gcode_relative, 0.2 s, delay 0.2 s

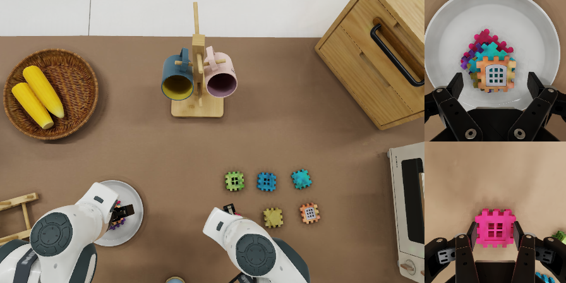R 372 -60 33, 1 3 -100, 95 30 2, 53. L 410 285 50, 0 3 -100, 26 -97 -3, 87. Camera 487 4 911, 15 -1 -99, -2 -100 1

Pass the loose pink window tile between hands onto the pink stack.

T1 G91 G1 X0.0 Y-0.1 Z-0.5 A0.0 B0.0 C0.0 S42.0
T2 G91 G1 X0.0 Y0.0 Z0.0 A0.0 B0.0 C0.0 S87.3
